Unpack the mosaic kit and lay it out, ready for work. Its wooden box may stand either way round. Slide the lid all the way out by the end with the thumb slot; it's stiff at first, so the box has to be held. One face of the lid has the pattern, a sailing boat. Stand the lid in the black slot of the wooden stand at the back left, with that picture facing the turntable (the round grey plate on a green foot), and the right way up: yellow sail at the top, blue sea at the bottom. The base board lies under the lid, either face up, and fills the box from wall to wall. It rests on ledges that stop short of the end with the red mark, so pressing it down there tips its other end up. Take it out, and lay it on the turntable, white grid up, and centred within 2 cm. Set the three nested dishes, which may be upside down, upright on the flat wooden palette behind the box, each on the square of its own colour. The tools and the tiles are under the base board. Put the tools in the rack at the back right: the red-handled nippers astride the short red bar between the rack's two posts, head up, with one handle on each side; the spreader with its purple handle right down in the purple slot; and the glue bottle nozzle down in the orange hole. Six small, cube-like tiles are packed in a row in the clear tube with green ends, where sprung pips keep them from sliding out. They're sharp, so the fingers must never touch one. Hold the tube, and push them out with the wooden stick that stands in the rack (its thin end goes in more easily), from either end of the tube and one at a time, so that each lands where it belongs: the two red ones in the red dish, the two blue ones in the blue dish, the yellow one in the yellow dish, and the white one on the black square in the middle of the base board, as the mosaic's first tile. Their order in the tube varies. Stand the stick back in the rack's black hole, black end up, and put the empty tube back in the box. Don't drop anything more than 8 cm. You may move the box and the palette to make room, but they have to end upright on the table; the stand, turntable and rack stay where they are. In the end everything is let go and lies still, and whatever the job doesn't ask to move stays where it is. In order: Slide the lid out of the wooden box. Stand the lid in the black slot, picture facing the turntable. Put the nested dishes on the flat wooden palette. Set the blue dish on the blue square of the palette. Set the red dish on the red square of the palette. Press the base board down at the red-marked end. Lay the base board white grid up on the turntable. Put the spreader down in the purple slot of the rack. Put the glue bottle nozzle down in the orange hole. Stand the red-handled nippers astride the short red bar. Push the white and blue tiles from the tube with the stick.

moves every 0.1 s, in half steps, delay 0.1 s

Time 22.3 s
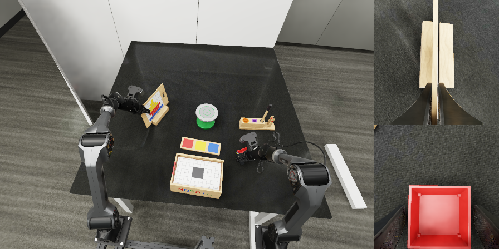C555 R581747376483590540591499541075 L453722426543579543586479453004

hold
hold
R502500500500502500460 L502500500500500500537
R500500500500502500460 L502500500500500500537
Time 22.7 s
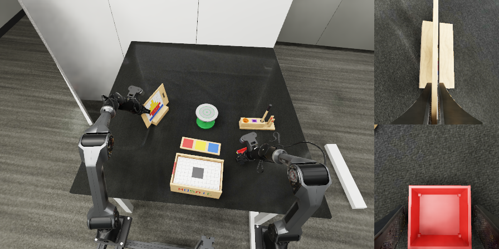C555 R581747375483590540592500540068 L453722426542579544586480453009

R500500500500502500460 L502500500500500500525
R502500500500502500460 L504502498498500500505
R502500500500500500460
R502500500500500500460
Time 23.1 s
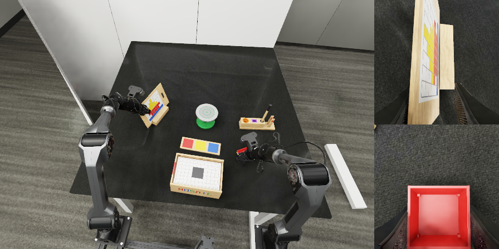C555 R581747376483590541592500539058 L454722426542579544586480453039

hold
hold
hold
L487480487
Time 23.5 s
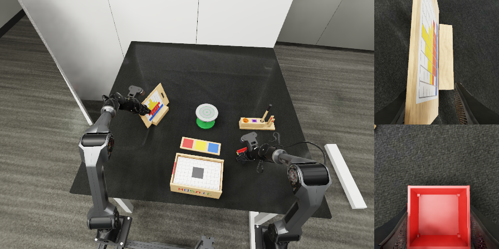C555 R581747376483590541592500539058 L454722426542579544586480453039

L476460476
R498476498 L474444458498504502500
R498452498 L473436448498504504500
R482436506498494502490 L499444420495512512500
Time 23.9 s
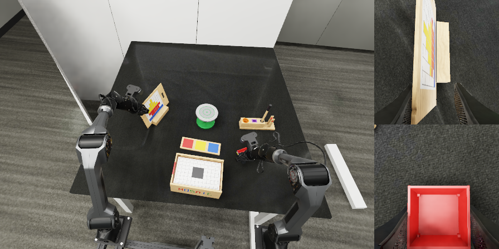C555 R582745375483590540592500539058 L451715421542580542585480452039

R468428519500490502490 L523456396492518519500
R427438537500476504490 L537466376490522523500
R394452548500464504490 L542474368488524525500
R370466550498450504490 L534478364490522525500
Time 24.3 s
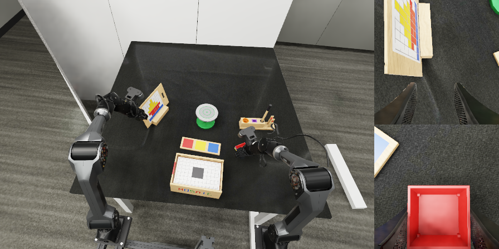C555 R575737378479590538589501546058 L455708405538585535582486445039

R361478545498442502490 L526482361490518527500
R357488535498432500490 L515488360492514527500
R352490530500426498490 L509492359494510527500
R355496519502422498490 L503498361498502524500
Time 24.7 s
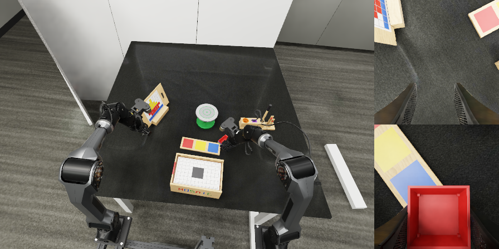C555 R550735387467591526565502576058 L460705379527593527577497436039

R360500511504420500490 L501504361502496522500
R380510501504426502490 L514506384511480507500
R397516495504432502490 L524506411520468494500
R433526494504456502490 L534502453520462482500
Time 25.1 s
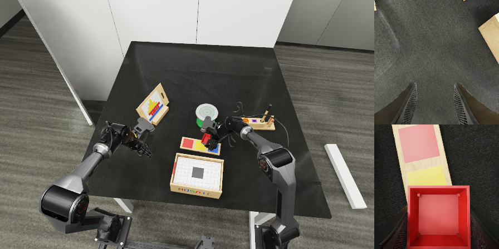C555 R531738389459591512528500596058 L462706357517593531581504441039

R463534495502476502490 L537496483518464474500
R482530498500490502490 L524494502512478481500
R488522503 L512494505507490489500
R488508505 L503494506506496495500
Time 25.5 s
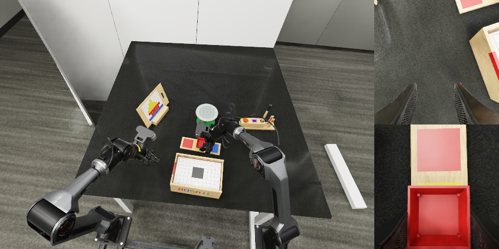C555 R527744388459591507518500598058 L467706355521589540589500454039

R490502505 L500496504
R492500503 L500496504
R492500501 L500498502
R492500501
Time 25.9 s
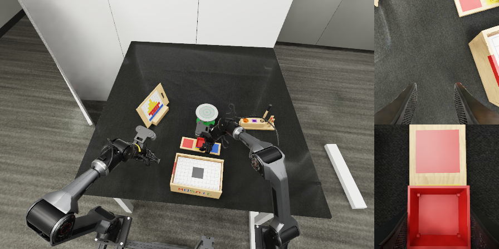C555 R527745388458591508518500598058 L467706355521589541589499455039

R492500501
R494500501
R494500501
R496500500
